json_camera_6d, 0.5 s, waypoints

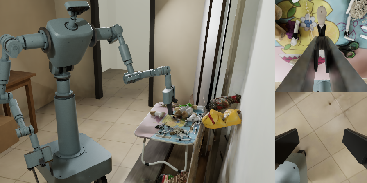R -568 525 1648, 24 97 8, -77 24 -59, 88. L 226 146 1862, 10 95 30, -40 32 -86, 9. Base. Camera 855, 0 -94 -34
{"right": {"position": [-0.568, 0.525, 1.648], "rotation": [0.595, -0.076, -0.800, -0.768, 0.239, -0.594], "gripper": 0.088}, "left": {"position": [0.226, 0.146, 1.862], "rotation": [0.913, 0.037, -0.407, -0.397, 0.317, -0.861], "gripper": 0.009}, "base": [0.000, 0.000, 0.000]}

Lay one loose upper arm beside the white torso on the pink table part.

{"right": {"position": [-0.568, 0.525, 1.648], "rotation": [0.595, -0.076, -0.800, -0.768, 0.239, -0.594], "gripper": 0.088}, "left": {"position": [0.121, 0.161, 1.906], "rotation": [0.881, 0.044, -0.470, -0.458, 0.327, -0.827], "gripper": 0.000}, "base": [0.000, 0.000, 0.000]}
